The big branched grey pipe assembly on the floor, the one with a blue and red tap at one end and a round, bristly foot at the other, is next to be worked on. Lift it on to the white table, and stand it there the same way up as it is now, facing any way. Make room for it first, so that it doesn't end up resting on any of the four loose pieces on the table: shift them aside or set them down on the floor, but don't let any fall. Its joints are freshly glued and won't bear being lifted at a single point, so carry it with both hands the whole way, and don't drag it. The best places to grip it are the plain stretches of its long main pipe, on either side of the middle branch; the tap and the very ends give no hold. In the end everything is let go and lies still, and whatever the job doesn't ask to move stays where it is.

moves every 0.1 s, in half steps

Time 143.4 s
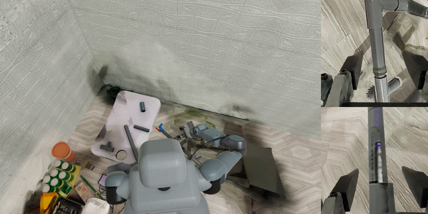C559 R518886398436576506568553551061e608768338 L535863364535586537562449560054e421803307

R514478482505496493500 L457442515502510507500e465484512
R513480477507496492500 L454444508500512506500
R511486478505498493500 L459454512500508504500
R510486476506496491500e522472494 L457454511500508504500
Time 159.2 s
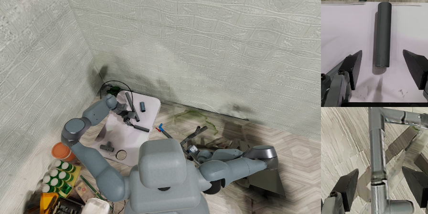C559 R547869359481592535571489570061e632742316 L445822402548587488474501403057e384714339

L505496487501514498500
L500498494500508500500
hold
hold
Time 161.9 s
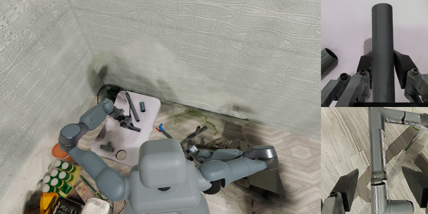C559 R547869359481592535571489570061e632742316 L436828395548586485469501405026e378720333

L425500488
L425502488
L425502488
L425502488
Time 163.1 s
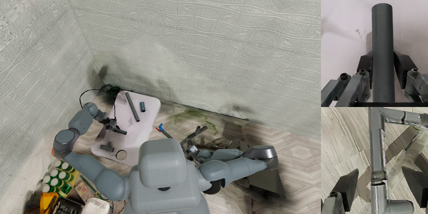C559 R547869359481592535571489570061e632742316 L411833391548587485470501405026e373723326

L494520498
L496514499
L496512499
L498514499
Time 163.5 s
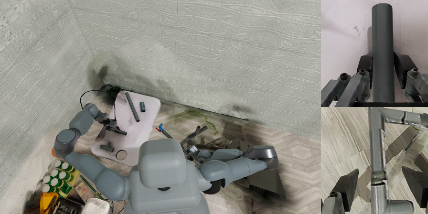C559 R547869359481592535571489570061e632742316 L411835391548587485470501405026e373724327

L499518497
L497518497
L497512497
L496506499
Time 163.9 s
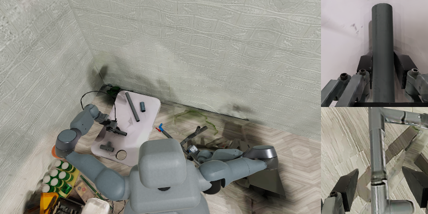C559 R547869359481592535571489570061e632742316 L411838391548587485470501405026e374725328

hold
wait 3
L501502498500500500525
L500500500500500500525
L500500500500500500522
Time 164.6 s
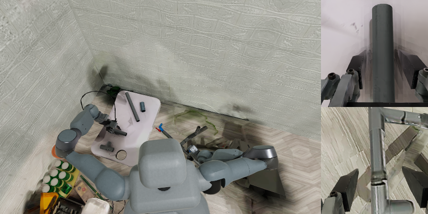C559 R547869359481592535571489570061e632742316 L410838391548587485470501405046e374725328

L501500498500500500507
hold
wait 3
L485472505
L470444510
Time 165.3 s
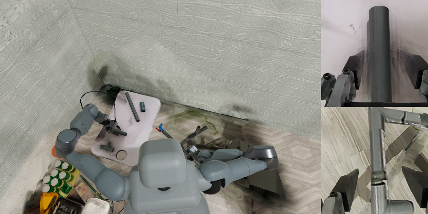C559 R547869359481592535571489570061e632742316 L409835390548586484469500405050e374724327

L494438515504502500500
L525448512506504500500
L559468502506506500500
L574482499506506500500
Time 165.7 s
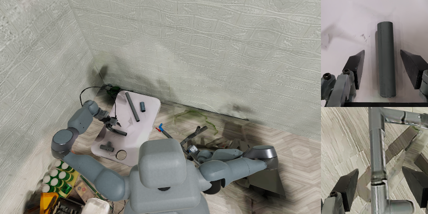C559 R547869359481592535571489570061e632742316 L414827392546588487467503406050e372720325

L578490494504508500500
L578492494504508500500
L579492497506508500506
L579494497506508500506
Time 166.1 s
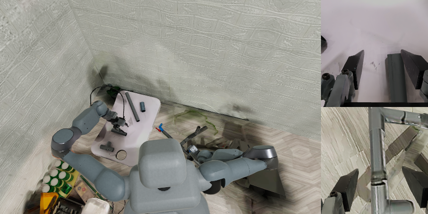C559 R547869359481592535571489570061e632742316 L428826391545588488463506407053e373718326

L579496497506508500506e505510509
L577496496506508500500e504514510
L581498496507508498500
L579502497506508500500
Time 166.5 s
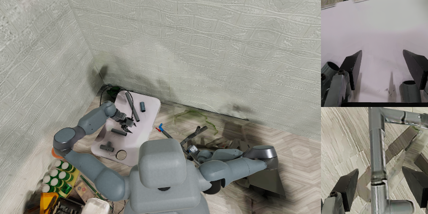C559 R547869359481592535571489570061e632742316 L443826391544589490459510409057e375719329

L577504496506508500500
L577506496506508500500
L575510495506508500505e518520524
L577512496506510500505e520524525
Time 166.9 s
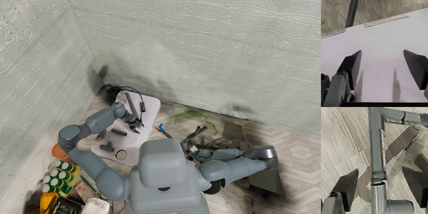C559 R547869359481592535571489570061e632742316 L457828391542590492454514412059e379721334

L576514498507508498500
L575516500507508498500
L572520498506508500500
L571524500506508500500
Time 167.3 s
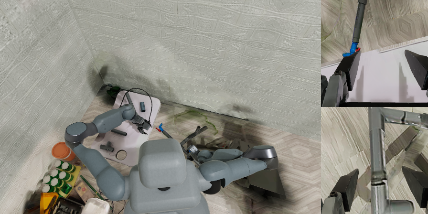C559 R547869359481592535571489570061e632742316 L471832391542591495450518416061e384725340

L568528501506508500500
L566530502506506500500e532536528
L563534503506506500500e533540526
L565538504507506498500
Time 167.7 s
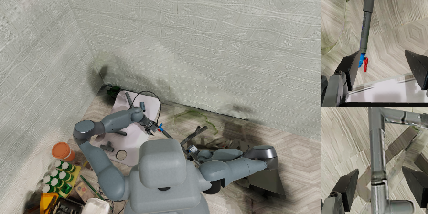C559 R547869359481592535571489570061e632742316 L484839392541591497445522419061e391730346

L560544506508506501500
L554548506506506500500
L547554506506506500500
L538560507506506500500
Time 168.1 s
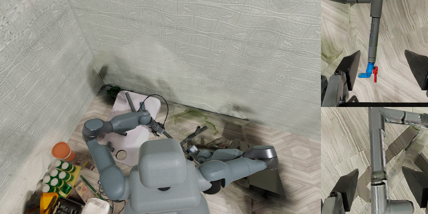C559 R547869359481592535571489570061e632742316 L495848393541591500442527423061e399737351

L535562503506506502500
L533564504506506502500e535552510
L533564504506504500500e533556504
L533564502504502500500
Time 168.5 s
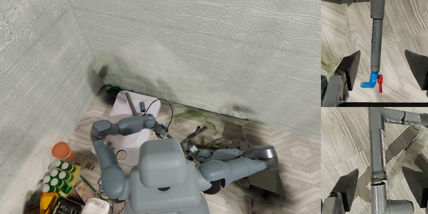C559 R547869359481592535571489570061e632742316 L502861394540591503438530427061e407746353

L529554503504504500500
L522548504
L509530504
L509526504502502501500
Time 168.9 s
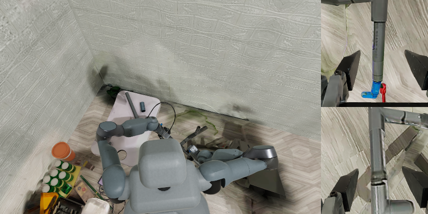C559 R547869359481592535571489570061e632742316 L506869395541591504437531429061e412751354

L511526504
L509522499e509526495
L506520500502500501500e504526491
L510516502
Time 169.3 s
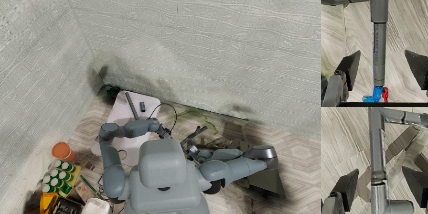C559 R547869359481592535571489570061e632742316 L507874394540591505436532430061e414755354

L507516503
L507508503
L505508504503502499500
L506510502
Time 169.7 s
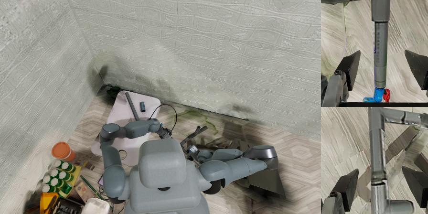C559 R547869359481592535571489570061e632742316 L508876395541591506436533431061e415757353

L509512499
L507514498
L504508501e502516494
L500504500e498512493
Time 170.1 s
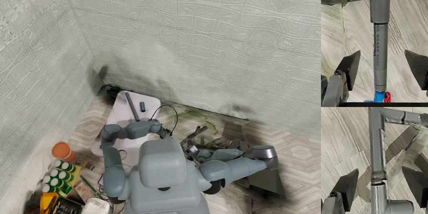C559 R547869359481592535571489570061e632742316 L509878395541591506435533431061e417759353

hold
hold
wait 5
R495522507 L508520501
R492542514 L516540502
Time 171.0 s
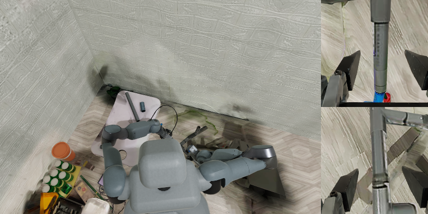C559 R546871360480592535571489570061e631744317 L510880395541591506436533431061e418761352

R495552517 L522548500
R500550515 L519546501
R502532507 L507530503e517530490
R502526505 L507524503e513528488
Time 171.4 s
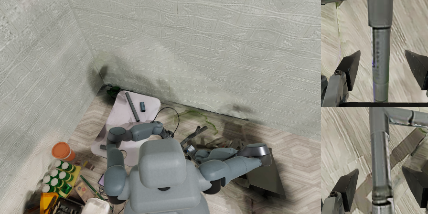C559 R545878363480592535570488570061e628749321 L513887395541591506435533431061e423766351

R499528508 L513522501
R500522506 L510518502
R502518505 L513514501
R502518505 L509516504
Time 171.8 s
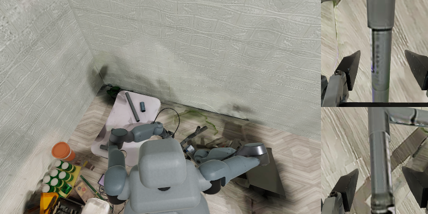C559 R544882364480592535570488570061e626752323 L514891396541591505436533431061e426769350

R500520504 L510516502
R503512503 L506510500e506518490
R501512503 L506508500e506518490
R501514503 L512510498
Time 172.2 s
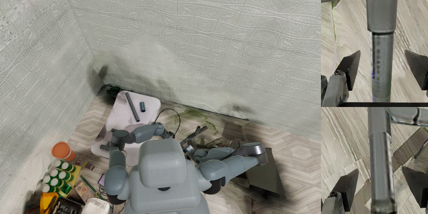C559 R544884365480592535570488570061e625753324 L515893396541591505436533431061e428772349

R500516504 L507514503
R502514505 L510510502
R501510503500500500460 L506506500500500500460
R503506499500500500460 L504502501500500500460
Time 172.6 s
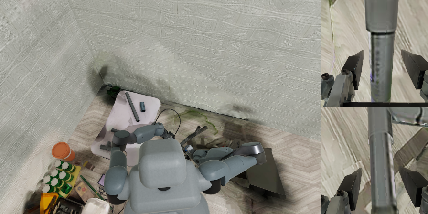C559 R543886366480592535571488570043e624755325 L516895396540591505436533431042e429773349

R503502499500500500460 L504500500500500500460
R503502499500500500467 L505498498500502500469
R503502499500500500473 L505500498500502500475
R503502499500500500473 L503500499500500500475
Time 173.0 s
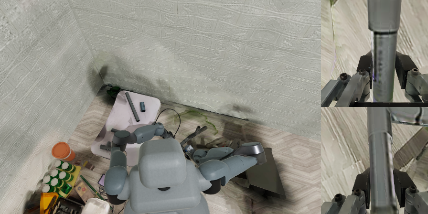C559 R543886366480592535571488570028e624754324 L516895396541591506436533431027e429773349

R503502499500500500473 L503500497500500500475
L503500497
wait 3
R503480499 L503478499
R503460499 L503458499
R503434497501498498490 L504432495501500496490
R504418500503496499490 L504416495503496497490
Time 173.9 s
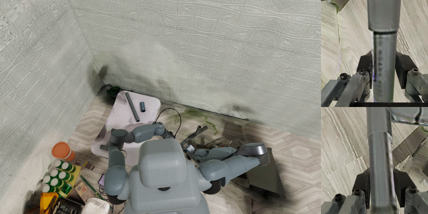C559 R545879364481592534570488571028e627749321 L517887394540591506436532430027e425770349

R515416489502490501490 L509416478503490497490e442484490
R525422480502484501490 L515422463503484497490e445496481
R530424473502482501490 L518424454501482496490
R530424473502482501490 L519424452501484498490
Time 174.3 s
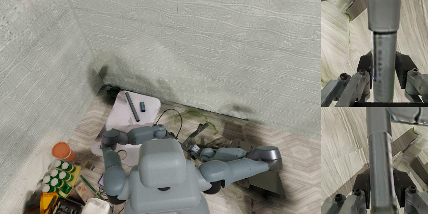C559 R551864359477592532561488578028e634735311 L519873386540591511445534424026e415768347

R532418485502484501490 L522418466501484498490
R533414494502484501490 L523412475501484498490
R532412506503488499490 L525412491503488499490
R530412516504490500490 L525412501503490497490e499494504
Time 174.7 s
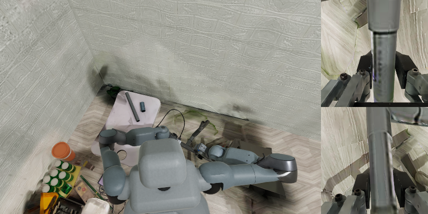C559 R558849356474592529553488584028e637722297 L524857380538591515453533418026e413765348

R523426522504492500490 L523426513503492497490e503496503
R520438525 L521438517501494496490
R510464519 L511466515
R502482516 L505482515
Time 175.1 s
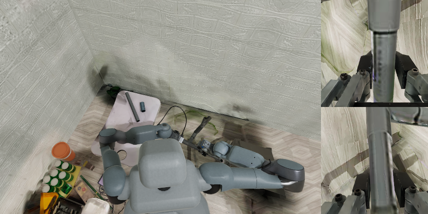C559 R562840358474592529551488585028e638716288 L527848381539591517455534417026e413764349

R497494507 L499494508
R497494507 L500496506
R497494507 L500496506
R497494507 L500496506
R498496506 L500496506
R499496504 L499498504
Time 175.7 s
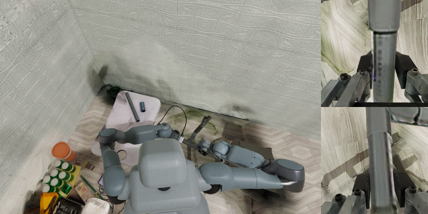C559 R562840359474592530551487585027e638716288 L527848382539591517456534417026e413763349

hold
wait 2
Le502472516
Le505446530
Le511434537
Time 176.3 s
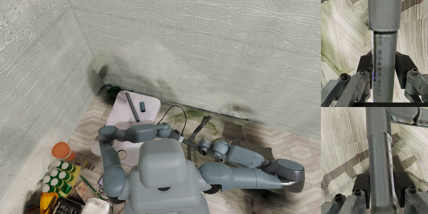C559 R561839359474592530551487585027e638716288 L527848382539590517456534417026e413758352

Le516430536
Le520424536
Le525418536
L496502500e529414535
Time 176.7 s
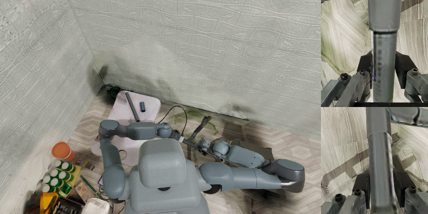C559 R562839359474592530551487585027e638716288 L527848382539590517456535417026e416747357

L496502500e534410533
L495500502e539410531
L494500504e543410528
L494500504e539422522
